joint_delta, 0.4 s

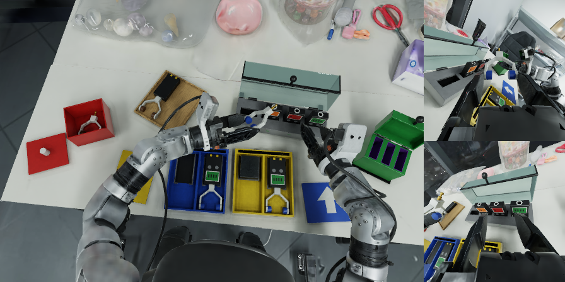R joints -22 -36 -9 -16 66 52 -9, 369 -173 114, 87 32 -38, 19 -92 -33, 45. L joints -41 34 -27 7 -74 27 -24, 344 -28 142, 41 -91 -2, -73 -34 59, 54. Camera 94 17 692, 34 5 -94, 15 -99 0

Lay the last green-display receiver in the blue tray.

R542557595487301363427501 L442527541582338657525490
